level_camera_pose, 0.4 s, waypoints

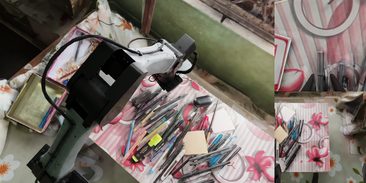R 346 356 -131, 28 89 36, 78 0 -62, 98. L 104 726 292, 11 99 8, 60 0 -80, 18. Camera 774, 0 94 34, 100 0 0
R587589217528589536578500438098 L526682323511599508560500420018

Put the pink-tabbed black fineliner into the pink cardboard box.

L528680325512599511560502420017
